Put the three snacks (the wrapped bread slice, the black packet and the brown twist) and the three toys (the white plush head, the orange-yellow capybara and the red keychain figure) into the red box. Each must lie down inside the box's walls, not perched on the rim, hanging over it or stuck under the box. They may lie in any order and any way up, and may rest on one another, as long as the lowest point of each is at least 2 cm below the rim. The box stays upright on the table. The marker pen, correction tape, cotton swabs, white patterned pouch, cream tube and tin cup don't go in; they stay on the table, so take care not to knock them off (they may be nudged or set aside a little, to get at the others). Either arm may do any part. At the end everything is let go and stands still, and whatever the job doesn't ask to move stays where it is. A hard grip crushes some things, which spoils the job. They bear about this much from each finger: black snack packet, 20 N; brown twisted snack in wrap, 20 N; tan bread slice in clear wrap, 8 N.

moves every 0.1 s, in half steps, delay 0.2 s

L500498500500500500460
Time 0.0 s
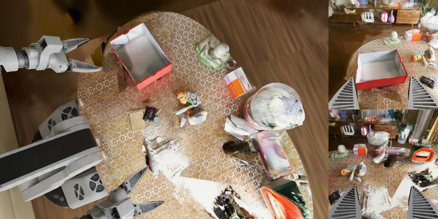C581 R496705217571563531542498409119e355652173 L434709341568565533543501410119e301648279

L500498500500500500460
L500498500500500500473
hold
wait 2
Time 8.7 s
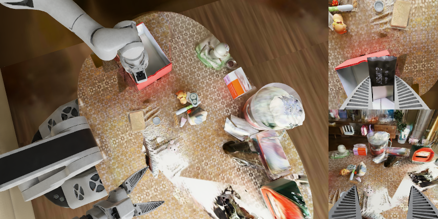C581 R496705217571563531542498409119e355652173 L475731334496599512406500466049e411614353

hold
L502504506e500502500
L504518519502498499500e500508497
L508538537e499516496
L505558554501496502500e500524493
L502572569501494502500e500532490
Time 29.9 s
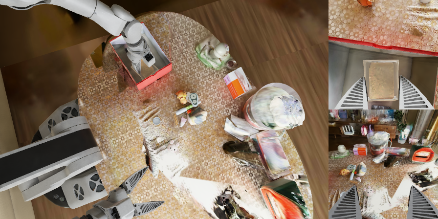C581 R496705217571563531542498409119e355652173 L481766349512599491427502431075e420613345

L537418472497486482500
L539422468496486481500
L539426465496486481500
L539428463497486482500
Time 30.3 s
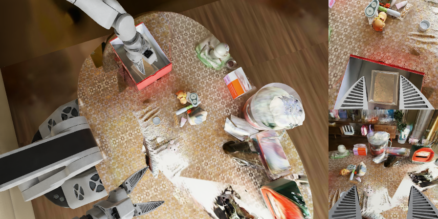C581 R496705217571563531542498409119e355652173 L488749343525596490435509424075e412601355

L522458479498492491500
L504486495
hold
hold
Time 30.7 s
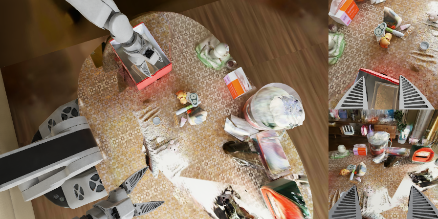C581 R496705217571563531542498409119e355652173 L494738337535593490442513420075e407597359

hold
L516510491499498496500e506512495
L554540469499494486500e526546481
L588578434496490478500e544590459
L594606402492484473500e549622438
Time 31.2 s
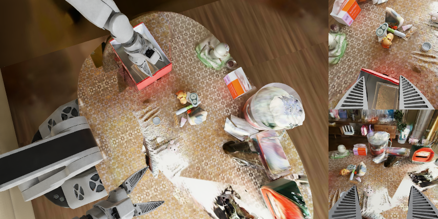C581 R496705217571563531542498409119e355652173 L498739337538592491444515418075e408599357

L574614389491480474500e539632428
L544600396489478478500e523618430
L516570425490484487500e510580450
L501534459495494496500e502538476
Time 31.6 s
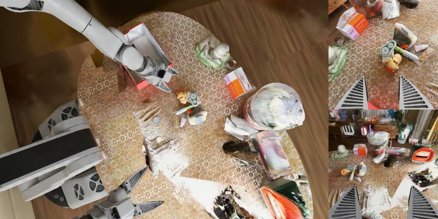C581 R496705217571563531542498409119e355652173 L517756322556583495459522411075e416618348

L501510484
L500504497
hold
hold
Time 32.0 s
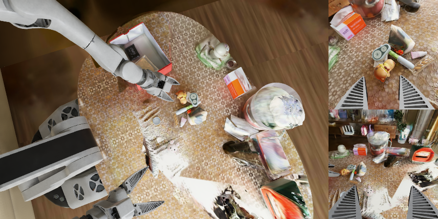C581 R496705217571563531542498409119e355652173 L518762315559580495465520409075e417627342

hold
hold
hold
hold
L504504499e504502495
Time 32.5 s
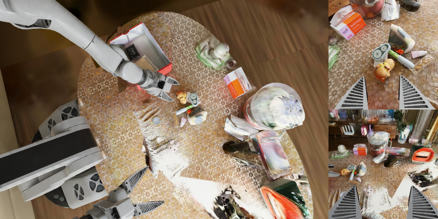C581 R496705217571563531542498409119e355652173 L518762315559580495465521409075e417628342

L513514500e510510483
L523528500e518520464
L530538497e523530448
L534540492497500500500e525534436
L530540487e524534429
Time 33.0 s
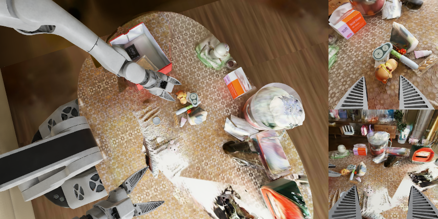C581 R496705217571563531542498409119e355652173 L521766316559581495465521409075e419630337

L526534485e521532429
L520528483497502500500e515526434
L512520483e512520446
L507510490e506512465
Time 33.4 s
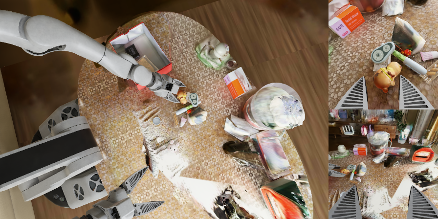C581 R496705217571563531542498409119e355652173 L527774315559581494465519408075e424636324

L504504492e502504486
L501500494
hold
hold
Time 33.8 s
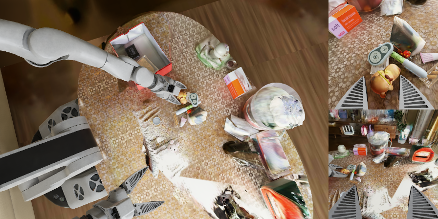C581 R496705217571563531542498409119e355652173 L528776314559581493464519408075e425639318

L500500507
L499500506
hold
hold
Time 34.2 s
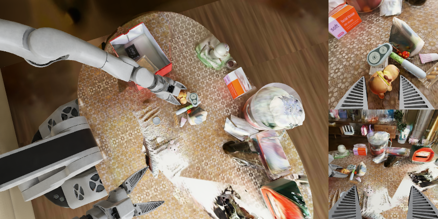C581 R496705217571563531542498409119e355652173 L528776313559580493464518408075e425639318

hold
hold
L500500500500500500495
L500500500500500500495
L500500500500500500492
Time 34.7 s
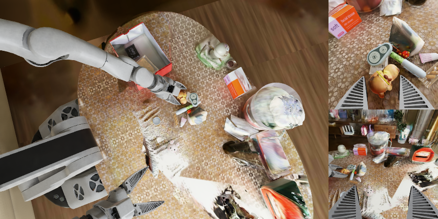C581 R496705217571563531542498409119e355652173 L528776313559580493464518408074e425639318

L500500500500500500492
L500500500500500500492
L500500500500500500492
L500500500500500500492
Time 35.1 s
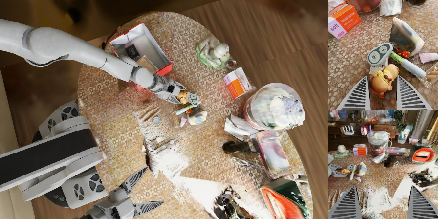C581 R496705217571563531542498409119e355652173 L528776313559580493464518408062e425639318

L500500500500500500495
L500500500500500500495
L494482502500500500506
L486464505
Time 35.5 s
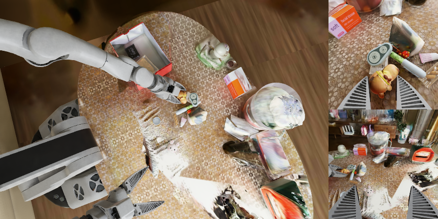C581 R496705217571563531542498409119e355652173 L528776313559580493464518408060e424638320

L475438529500492500500
L463422548502486496500
L457420560502486496500
L457424565502484496500
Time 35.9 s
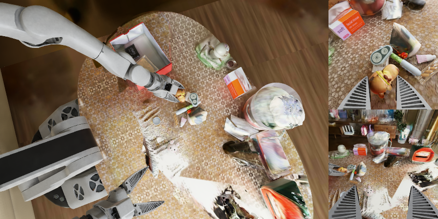C581 R496705217571563531542498409119e355652173 L525769314559580494466519408060e422633331

L459428571504484495500
L457432570501484494500
L455436574501484494500
L456438578504484495500
